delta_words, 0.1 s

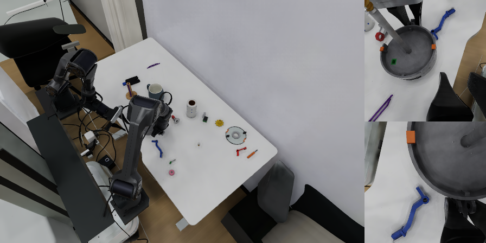R -114 1046 624, -16 98 11, 54 -1 84, 22. L -287 998 623, 67 71 -21, -48 20 -86, 32. Camera 1095, 0 84 55, 100 0 0

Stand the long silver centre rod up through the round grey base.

R down 15 away 4 tipaway 0 close 22 L right 0 open 1
